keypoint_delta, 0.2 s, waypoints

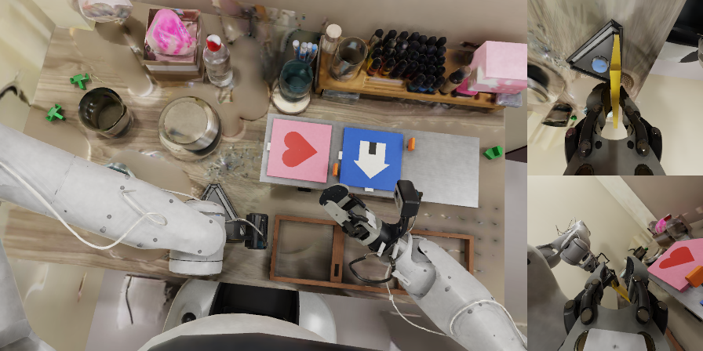R 121 692 77, -78 -36 51, 13 71 69, 34. L -120 800 8, -9 100 3, -4 2 -100, 9. Camera 913, 0 99 17, 100 0 0

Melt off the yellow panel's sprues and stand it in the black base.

R500500500499497497500503503 L491504499509500510508500493
